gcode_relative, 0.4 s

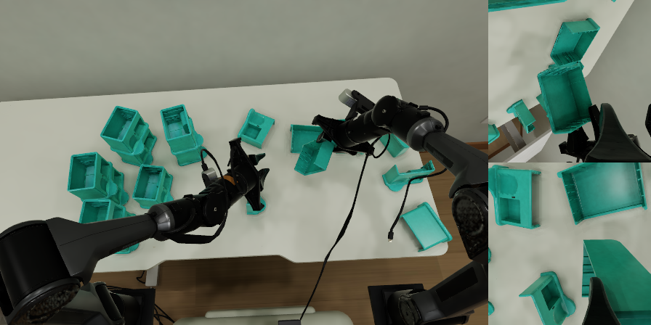R 377 -182 166, 21 36 -91, -34 -84 -41, 42. L 303 -8 210, 65 -51 -57, 75 28 60, 29. Camera 25 8 852, 40 3 -91, -1 -100 -4

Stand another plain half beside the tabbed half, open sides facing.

T1 G91 G1 X6.1 Y56.3 Z15.5 A14.2 B9.8 C-19.5 S0.0
T2 G91 G1 X0.8 Y-0.9 Z-1.8 A0.2 B-0.1 C0.5 S30.0
